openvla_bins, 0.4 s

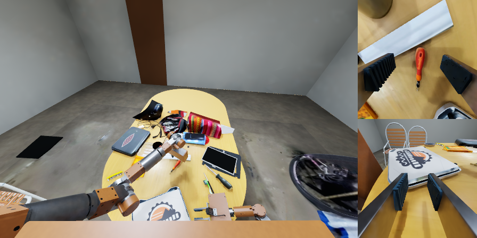R 91 483 612, -94 26 24, 3 -62 78, 30. L -10 278 859, 10 66 74, 83 36 -43, 70. Base. Camera 820, 1 -78 -63

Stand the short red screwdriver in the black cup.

128 128 128 128 128 128 86 129 127 128 128 128 128 193 128 128 128
